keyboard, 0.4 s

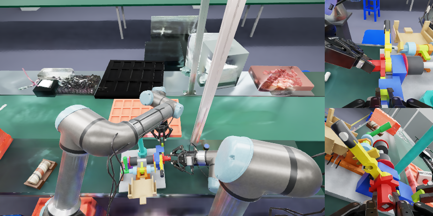R 36 901 453, -87 44 23, -6 -55 83, 27. L -2 875 534, 5 73 -68, -100 0 -9, 14. Camera 974, 0 73 68, 100 0 0

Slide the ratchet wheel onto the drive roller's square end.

R> z15 L> x14
